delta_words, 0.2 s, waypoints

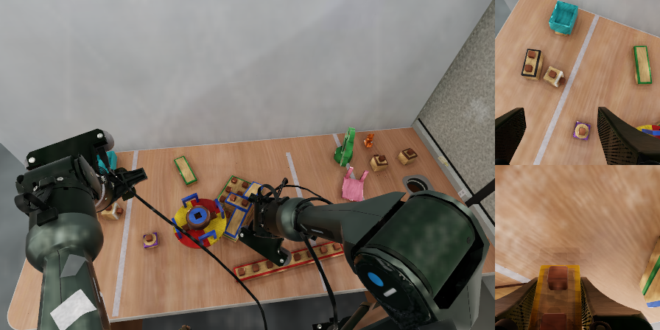R 94 624 310, 27 86 42, -83 -2 56, 31. L -264 457 270, -26 85 45, 87 0 49, 62. Camera 657, 0 80 60, 100 0 0

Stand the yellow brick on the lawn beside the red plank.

R right 6 down 11 near 2 cw 1 tipright 1 close 31 L right 0 close 2
